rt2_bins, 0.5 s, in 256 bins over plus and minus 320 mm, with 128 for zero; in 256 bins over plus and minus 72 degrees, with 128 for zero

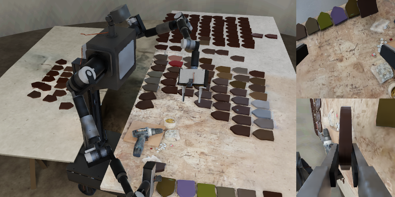R 455 -531 101, -9 90 -43, 7 -43 -90, 11. L 546 -199 343, 11 -59 -80, -96 14 -23, 82. Camera 792 -1535 1267, -28 77 -56, 94 34 0

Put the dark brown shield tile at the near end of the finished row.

0 117 111 124 126 129 127 254 128 128 128 128 128 128 0
